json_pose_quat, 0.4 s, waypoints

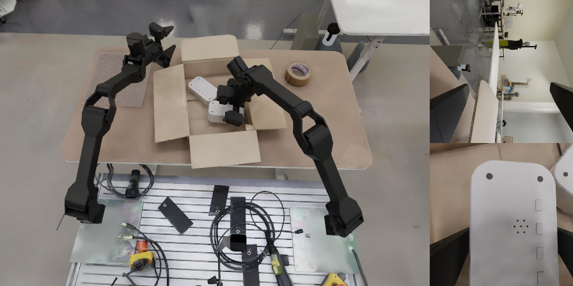R 403 -30 66, 1 45 -89, 100 -2 1, 75. L 694 200 154, 81 -58 -7, 6 -4 100, 86. Camera -152 -21 904, 44 3 -90, 5 -100 -1
{"right": {"position": [0.403, -0.030, 0.066], "rotation": [0.159, -0.694, -0.683, -0.166], "gripper": 0.075}, "left": {"position": [0.694, 0.200, 0.154], "rotation": [0.607, 0.651, 0.334, 0.310], "gripper": 0.086}}

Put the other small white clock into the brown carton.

{"right": {"position": [0.401, -0.023, 0.042], "rotation": [0.159, -0.695, -0.681, -0.165], "gripper": 0.067}, "left": {"position": [0.694, 0.198, 0.147], "rotation": [0.605, 0.651, 0.334, 0.314]}}
